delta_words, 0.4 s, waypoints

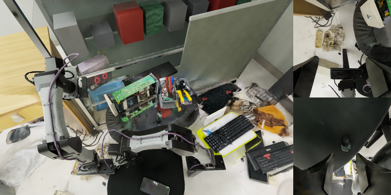R -58 927 227, 5 100 -1, -41 3 91, 40. L -359 631 444, -1 88 48, 100 -2 5, 87. Camera 929, -2 82 57, 100 2 0

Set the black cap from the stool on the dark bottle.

R left 7 down 19 near 2 ccw 1 tipleft 2 close 1
